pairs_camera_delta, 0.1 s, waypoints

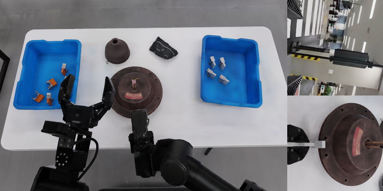R -16 125 842, -8 -22 97, 99 -13 5, 7. L -151 -70 622, 13 -96 26, 98 8 -20, 104. Camera 864, 0 -38 -93

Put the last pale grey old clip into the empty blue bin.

R: position x=+10 y=+7 z=-35 rotation rx=-0.2 ry=-0.2 rz=+0.3 grip=-7
